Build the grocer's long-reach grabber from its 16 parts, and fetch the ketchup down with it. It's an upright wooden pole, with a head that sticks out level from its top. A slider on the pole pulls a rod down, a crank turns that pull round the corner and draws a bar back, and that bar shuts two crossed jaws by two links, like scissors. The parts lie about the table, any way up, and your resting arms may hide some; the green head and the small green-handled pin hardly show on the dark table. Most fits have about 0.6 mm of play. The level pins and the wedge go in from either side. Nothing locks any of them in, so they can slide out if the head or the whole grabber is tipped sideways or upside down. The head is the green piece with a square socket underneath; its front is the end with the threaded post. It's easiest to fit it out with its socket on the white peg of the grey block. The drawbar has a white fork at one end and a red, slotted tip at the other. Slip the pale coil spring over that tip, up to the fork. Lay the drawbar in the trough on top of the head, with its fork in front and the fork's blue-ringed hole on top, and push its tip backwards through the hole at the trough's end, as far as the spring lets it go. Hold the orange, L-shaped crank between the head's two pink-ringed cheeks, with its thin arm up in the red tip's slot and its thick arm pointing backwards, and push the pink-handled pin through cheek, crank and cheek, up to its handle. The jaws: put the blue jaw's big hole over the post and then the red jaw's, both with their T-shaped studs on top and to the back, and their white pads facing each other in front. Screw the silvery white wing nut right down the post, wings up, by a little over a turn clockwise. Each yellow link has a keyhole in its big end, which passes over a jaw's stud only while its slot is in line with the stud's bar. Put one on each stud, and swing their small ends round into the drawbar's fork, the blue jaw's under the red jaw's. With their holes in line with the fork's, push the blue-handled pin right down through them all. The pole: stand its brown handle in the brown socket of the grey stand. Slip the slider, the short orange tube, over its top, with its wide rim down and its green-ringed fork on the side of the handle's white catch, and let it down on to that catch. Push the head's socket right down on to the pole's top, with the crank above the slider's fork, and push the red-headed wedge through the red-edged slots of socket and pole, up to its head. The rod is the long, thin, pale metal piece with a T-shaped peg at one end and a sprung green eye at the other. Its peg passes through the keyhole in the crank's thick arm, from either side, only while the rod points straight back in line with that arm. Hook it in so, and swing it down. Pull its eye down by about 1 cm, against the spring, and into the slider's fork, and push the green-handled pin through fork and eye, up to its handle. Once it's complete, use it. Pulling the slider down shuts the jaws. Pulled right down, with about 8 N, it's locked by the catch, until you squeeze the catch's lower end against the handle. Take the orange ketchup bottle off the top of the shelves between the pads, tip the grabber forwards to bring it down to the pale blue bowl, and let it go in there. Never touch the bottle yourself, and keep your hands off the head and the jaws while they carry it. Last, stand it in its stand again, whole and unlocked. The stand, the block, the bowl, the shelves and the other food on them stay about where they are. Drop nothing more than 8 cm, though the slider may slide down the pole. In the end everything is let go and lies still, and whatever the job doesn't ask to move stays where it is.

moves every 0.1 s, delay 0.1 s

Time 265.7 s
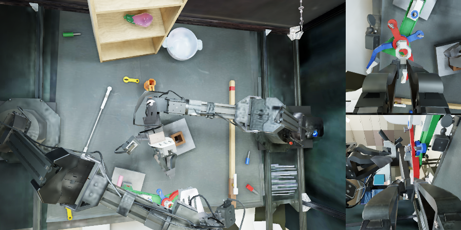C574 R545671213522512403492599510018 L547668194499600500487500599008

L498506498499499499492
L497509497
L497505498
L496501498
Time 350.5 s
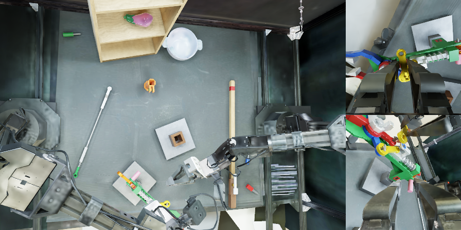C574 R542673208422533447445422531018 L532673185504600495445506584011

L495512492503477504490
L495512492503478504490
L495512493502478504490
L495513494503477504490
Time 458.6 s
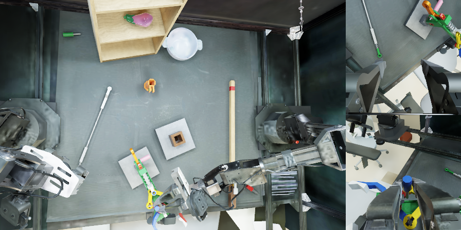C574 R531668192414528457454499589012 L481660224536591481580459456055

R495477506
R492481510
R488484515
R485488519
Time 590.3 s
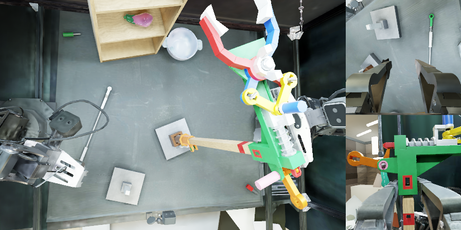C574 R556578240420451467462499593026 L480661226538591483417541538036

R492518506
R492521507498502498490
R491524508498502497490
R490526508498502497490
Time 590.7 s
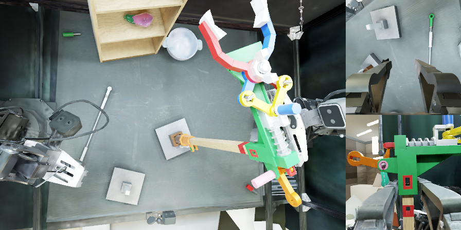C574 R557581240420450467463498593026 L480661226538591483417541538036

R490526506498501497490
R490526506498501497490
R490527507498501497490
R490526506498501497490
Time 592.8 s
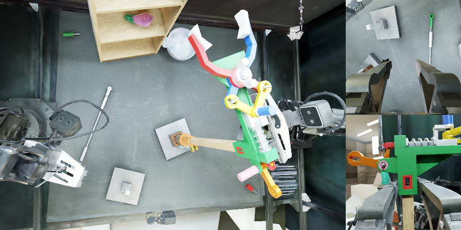C574 R557591240420450466462498593028 L480661226538591483417541538036

R490509506498502496512
R491509506498501497500
R491508505498501497500
R491509505498501497500
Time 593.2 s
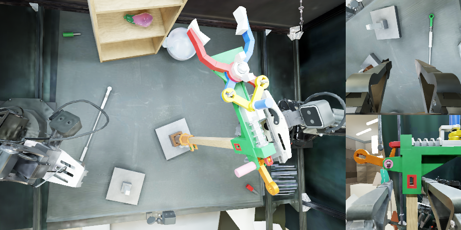C574 R557591241420450467463498593042 L480661226538591483417541538036

R491509506498501497500
R491509506498501497500
R491509505498501497500
R491509505498501497500
R491509505498501497500
R491509505498501497500
R491509505498501497500
R491509505499501497500
R491509505499501497500
R492508505499501497500
R492508505499501497500
R492508505499501497500
R492507505498501498500
R492507505498501498500
R493507505
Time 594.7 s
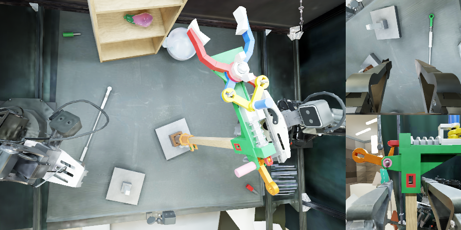C574 R556592241420450467463499593042 L480661226538591483417541538036

R493507504
R492508504
R492508504
R493507504
R493507504
R493507504
R493507504
R493507504
R497510506
R502512507
R512517511
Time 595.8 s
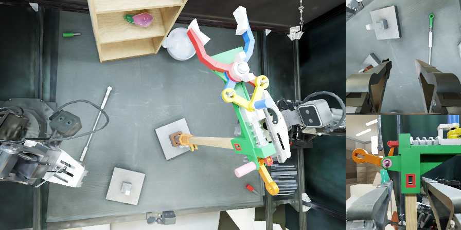C574 R557592241420450467463499593042 L480661226538591483417541538036

R521522514
R526510511496500500500
R528497505493498503500
R530477495489496506500
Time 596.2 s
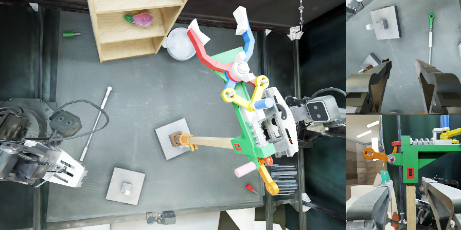C574 R566593243421448467462499593042 L480661226538591483417541538036

R531464491486494508500
R526468485480491502500
R519478483475488496500
R498507483472487483500
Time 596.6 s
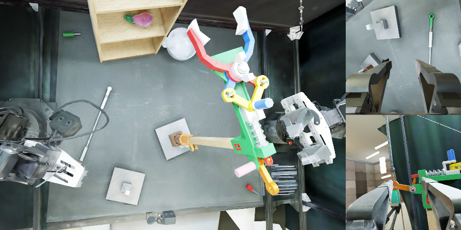C574 R579579239430435472454511588042 L480661226538591483417541538036

R480532483471486472500
R468555482475487465500
R465566481479489463500
R469574478483490463500
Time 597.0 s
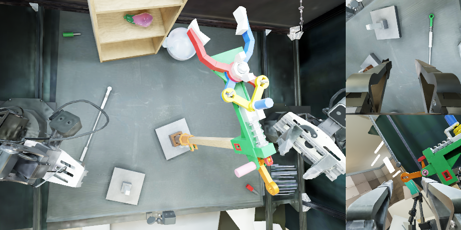C574 R576586233417449478450551570042 L480661226538591483417541538036

R473580475485491463500
R479584472487492462500
R484586470488493462500
R492586470490493462500
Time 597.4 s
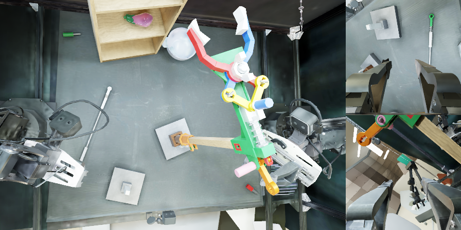C574 R570609224405482475471580552042 L480661226538591483417541538036

R499586470492494463500
R507586471494495463500
R513585470495495463500
R521582471497495463500
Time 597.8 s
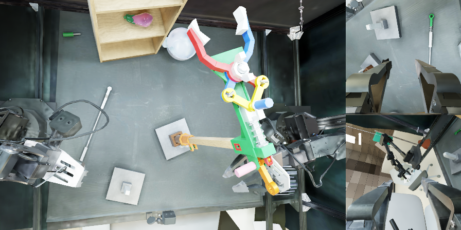C574 R571634215407518468504591541042 L480661226538591483417541538036

R526581472499496464500
R533578473501496464500
R538576475504495465500
R545571478506494465500
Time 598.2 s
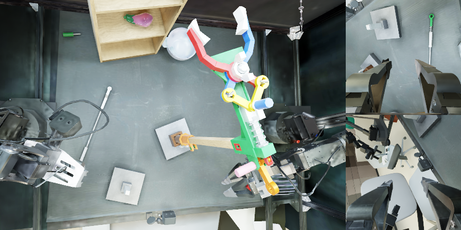C574 R581657205423552462538584538042 L480661226538591483417541538036

R550569480507494465500
R556565482509493465500
R560562484511492465500
R564556485514488465500
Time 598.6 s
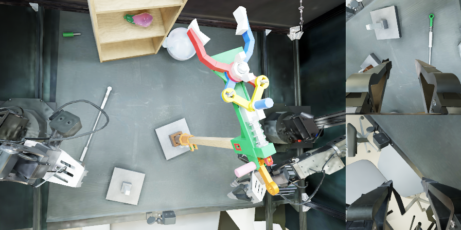C574 R598677198452579462564561547042 L480661226538591483417541538036

R567551486516485466500
R568542486518479468500
R569536487519474468500
R558526491516477473500
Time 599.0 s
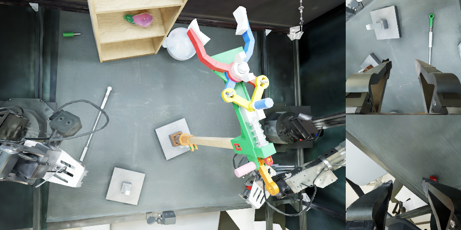C574 R621692193493596474568524569042 L480661226538591483417541538036

R547519495513481479500
R527511498508490487500
R514508500505495493500
R506505502503498497500
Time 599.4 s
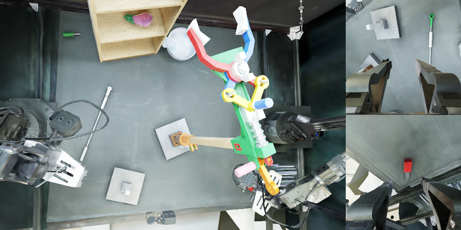C574 R634697191517598487555502583042 L480661226538591483417541538036

R503505502502499498500
R503504502502499498500
R503505502502499498500
R503505502502500498500
R503505502502500498500
R503505503502499498500
R503505503502499498500
R503505502502500498500
R503505503503500498500
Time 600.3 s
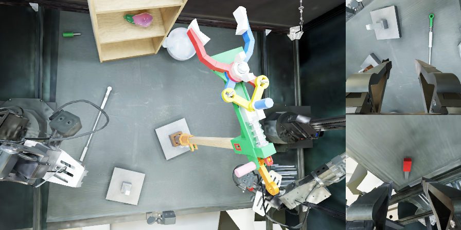C574 R635697191517598487555501584042 L480661226538591483417541538036

R503505503503500498500
R504508503503500497500
R505510503504499496500
R504510503504499496500
R504507503503500497500
R503505502502500497500
R503505503502500498500
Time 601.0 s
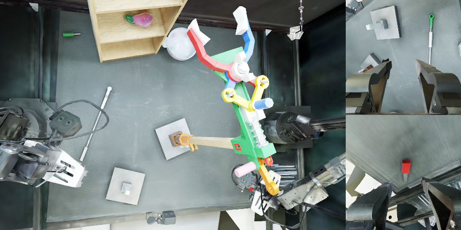C574 R635699191519598489555499584042 L480661226538591483417541538036

R503502502
R502499501501499499500
R502499502
R502500501
R502502502
R502502501
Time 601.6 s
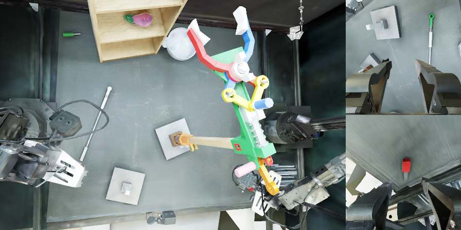C574 R635698191519598488555500584042 L480661226538591483417541538036

R502503502
R502503502
R502503502
R502503502
R502503502
R502503502
R502502501
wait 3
